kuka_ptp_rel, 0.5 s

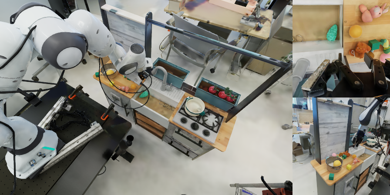R joints -19 50 9 -103 10 162 -24, 660 -97 110, 18 14 -97, -3 99 14, 58. Camera 134 -515 926, 44 29 -85, 56 -83 0

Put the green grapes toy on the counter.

PTP_REL {A1 -10.65, A2 5.69, A3 4.92, A4 6.66, A5 1.69, A6 -6.35, A7 -9.70}
GRIP(58.4)
